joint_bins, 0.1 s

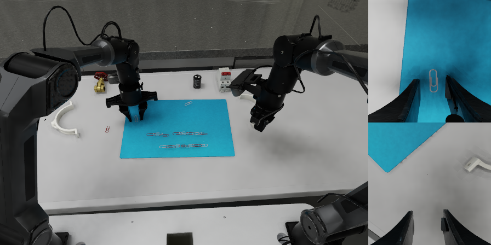R joints 11 88 -58 2 65 -37, 260 -222 99, -3 0 -100, 75 -66 -2, 26. L joints -24 123 -92 -1 62 -34, 371 126 20, -2 1 -100, 18 -98 -1, 27. Camera -148 -5 596, 64 -2 -76, -4 -100 0

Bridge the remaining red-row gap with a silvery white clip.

128 128 128 128 128 128 68 128 128 128 128 128 128 69
